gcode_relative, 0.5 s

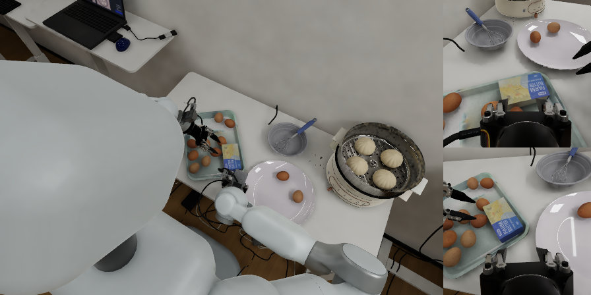R 411 -18 91, 55 23 -80, 18 -97 -15, 59. L 502 125 94, 26 -60 -76, -92 -40 0, 56. Camera 31 -186 1071, 42 26 -87, 53 -85 0

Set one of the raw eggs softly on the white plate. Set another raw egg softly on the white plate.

T1 G91 G1 X-36.6 Y128.6 Z-2.2 A4.8 B-0.9 C-1.5 S59.2
T2 G91 G1 X-18.7 Y127.5 Z-1.9 A0.0 B-0.3 C-3.1 S57.6
